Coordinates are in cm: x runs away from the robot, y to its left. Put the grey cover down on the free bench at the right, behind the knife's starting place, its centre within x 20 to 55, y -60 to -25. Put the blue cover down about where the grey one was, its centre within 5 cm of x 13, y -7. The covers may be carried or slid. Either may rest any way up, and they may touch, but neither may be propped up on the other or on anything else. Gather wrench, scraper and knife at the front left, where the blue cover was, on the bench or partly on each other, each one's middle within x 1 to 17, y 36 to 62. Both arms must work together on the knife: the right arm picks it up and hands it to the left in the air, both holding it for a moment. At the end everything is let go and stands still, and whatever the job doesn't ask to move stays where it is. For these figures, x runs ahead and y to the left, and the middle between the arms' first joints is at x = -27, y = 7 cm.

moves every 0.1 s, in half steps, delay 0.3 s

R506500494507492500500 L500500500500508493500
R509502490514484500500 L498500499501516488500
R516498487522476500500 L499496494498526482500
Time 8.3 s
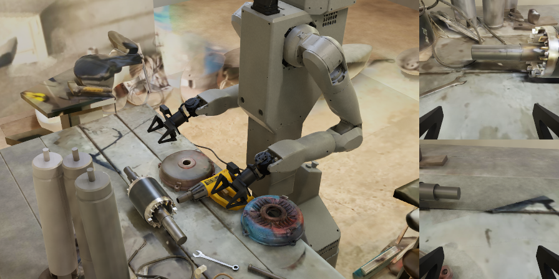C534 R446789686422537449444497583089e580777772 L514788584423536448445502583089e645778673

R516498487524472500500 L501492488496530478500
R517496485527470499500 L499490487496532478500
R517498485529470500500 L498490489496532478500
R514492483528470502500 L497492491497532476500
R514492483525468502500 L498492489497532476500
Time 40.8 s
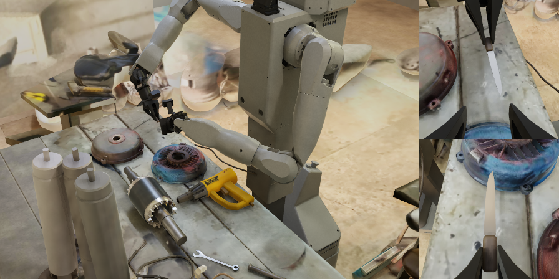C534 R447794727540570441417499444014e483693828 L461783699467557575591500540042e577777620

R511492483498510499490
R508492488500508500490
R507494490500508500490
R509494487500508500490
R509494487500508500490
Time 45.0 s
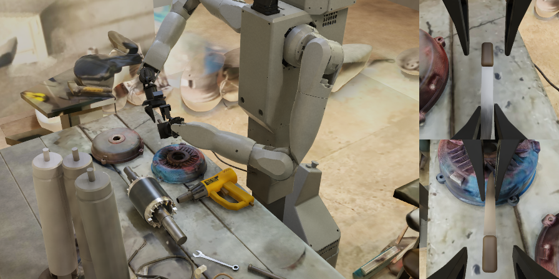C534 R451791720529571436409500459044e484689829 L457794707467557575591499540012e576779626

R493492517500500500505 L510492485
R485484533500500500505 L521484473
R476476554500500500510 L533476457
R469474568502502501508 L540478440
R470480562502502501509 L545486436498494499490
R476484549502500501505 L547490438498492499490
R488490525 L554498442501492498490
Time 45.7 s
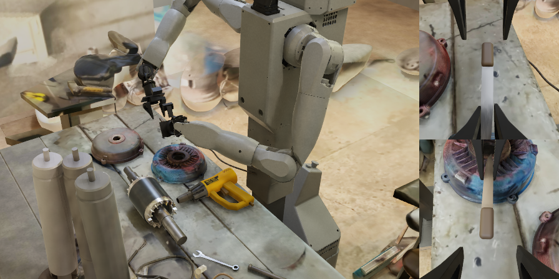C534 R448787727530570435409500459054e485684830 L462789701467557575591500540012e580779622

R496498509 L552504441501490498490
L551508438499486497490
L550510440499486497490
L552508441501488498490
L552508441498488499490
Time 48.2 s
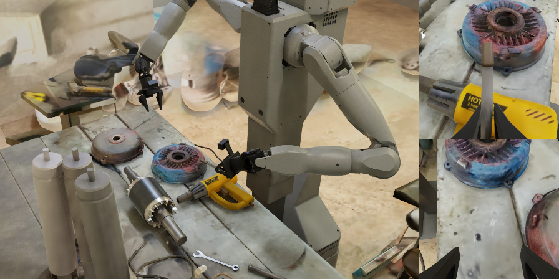C534 R444785734529571435409500459058e487679831 L516789627433557548558500582013e660758605

L550508451501488498490
L551508453501490498490
L551508450501490498490
L550508447499488497490
L549510449501488498490
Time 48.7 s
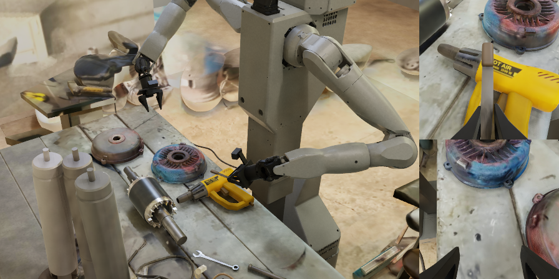C534 R444785734529571435409500459058e487679831 L527789613428557540548500588013e673750607

L550508451501488498490
L551508450501488498490
L549508449501488498490
L548512450503488499490e523500544
L547516452503488499490e519510551
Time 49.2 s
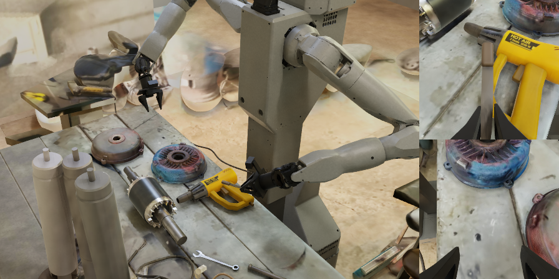C534 R444785734529571435409500459058e487679831 L538789598424558531538501592013e682743611

L543528454503488499490
L540538455503490499490
L534552460500494500490e498520532
L526558465e490530532
L517560475
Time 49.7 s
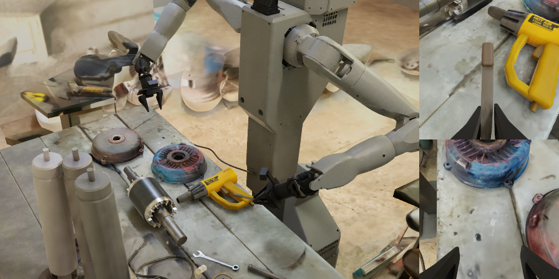C534 R444785734529571435409500459058e487679831 L548794586422557524529499596013e686743620

L510554482
L507540486
L505530489e486522514
L502524489e485524519
L500522493
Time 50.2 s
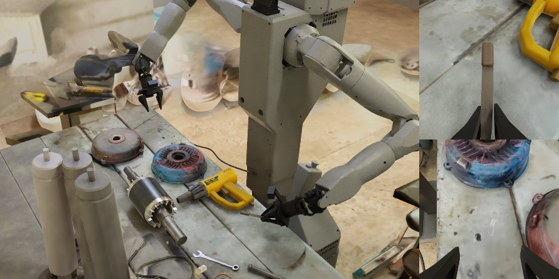C534 R444785734529571435409500459058e487679831 L554809580422558523527499596013e685747624

L503520492
L502514497
L499510497
L497512498e489516512
L497514498e488518514
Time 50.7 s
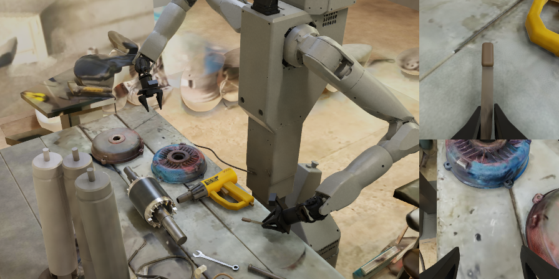C534 R444785734529571435409500459058e487679831 L555814579422558523527499596013e682751626

L497514498
L497508501
L499502502500500500527
L498500499500500500527
L498500499500500500522
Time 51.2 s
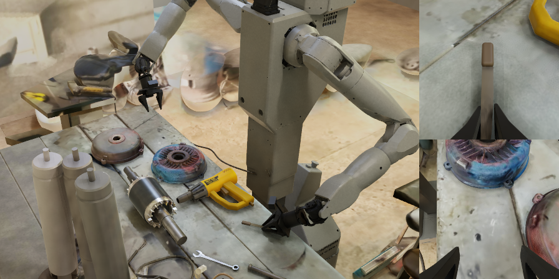C534 R444785734529571435409500459058e487679831 L555817578422558523527499596013e681753628

Le496506507
Le497506508
hold
hold
hold
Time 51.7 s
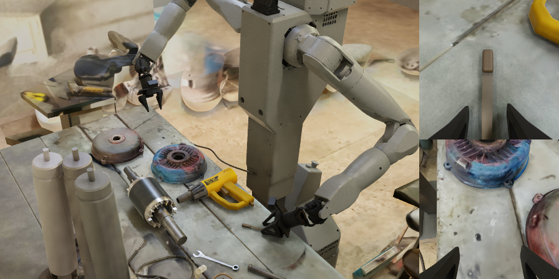C534 R444785734529571435409500459058e487679831 L554817579421557523528499596037e681753628

hold
L501480498
L501460498
L493444493498502499500
L487444491501504496500
L471464471497506491500e479502452
L458480452493508488500e462508431
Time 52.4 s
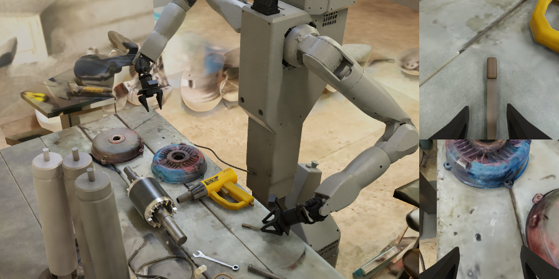C534 R444785734529571435409500459058e487679831 L554810577421558522527500596037e680753626

L445488439492510487500
L447490435491510484500
L448492431490508486500
L447490433492508487500
L451492440492508487500
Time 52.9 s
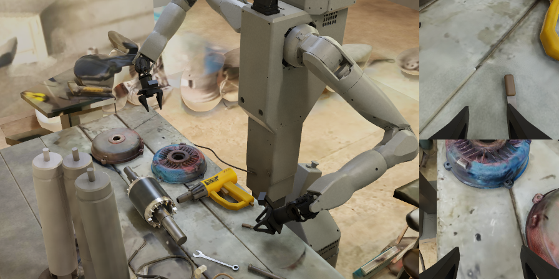C534 R444785734529571435409500459058e487679831 L545806568430566526534499594037e673753613

L467492456494506491500
L468488454493506493500
L480496469497504493500
L475502466497504491500
L476492467496502495500
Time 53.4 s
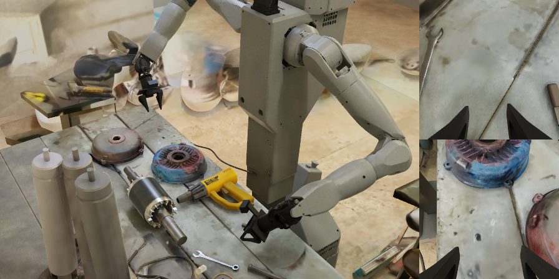C534 R444785734529571435409500459058e487679831 L535805557437573527540501591037e661752597

L471492461494504491500
L476492467494504494500
L472496462496504492500
L475490466496502495500
L472494459494504491500
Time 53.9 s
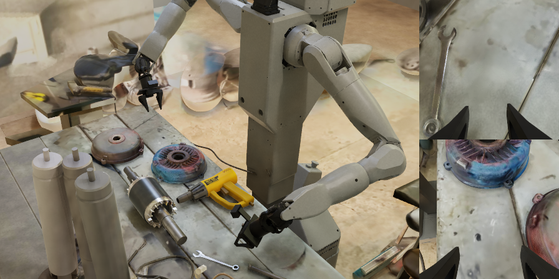C534 R444785734529571435409500459058e487679831 L529806551444579527544500590037e653751589

L475492469496504495500
L474494463496504492500
L474492463496504492500
L475496469497504493500
L476490472497502498500
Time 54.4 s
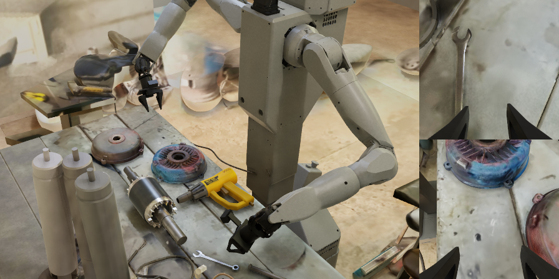C534 R444785734529571435409500459058e487679831 L523805544450582527548500588037e644750582

L481492478
L487496484498502496500
L488502492
L488504492
L487500491499502497500
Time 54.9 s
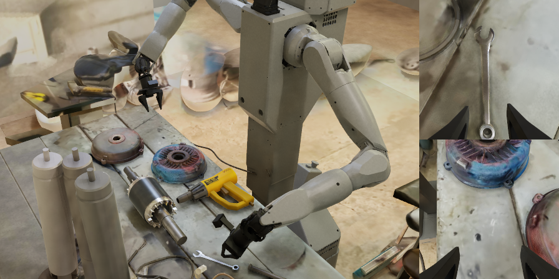C534 R444785734529571435409500459058e487679831 L519804538455585526550500587037e637749578

L488498489
L490496491
L495500497
hold
L501504503
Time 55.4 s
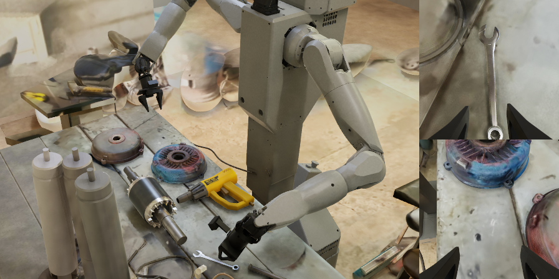C534 R444785734529571435409500459058e487679831 L516804536457586526551500586037e633749576

L501504503
L499504504
hold
hold
hold
hold
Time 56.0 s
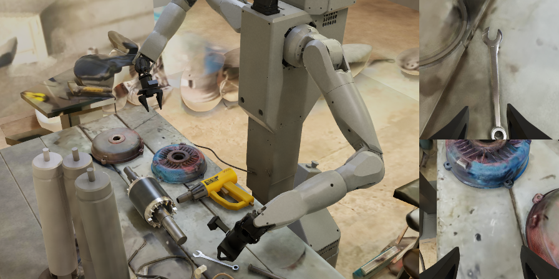C534 R444785734529571435409500459058e487679831 L516804535457586526551500586037e632750577

L493516510498496499500
L487530520498494499500
L481544528501492498500
L479548534503492499500
L483540525502494501500
L491534513
L495530504
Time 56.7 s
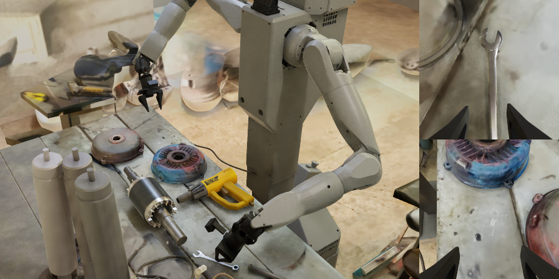C534 R444785734529571435409500459059e487679831 L513811540456586524548500588037e631753579

L493526500
L494514498500500500463
L494502501500500500463
L497502505500500500477
L498500503500500500490
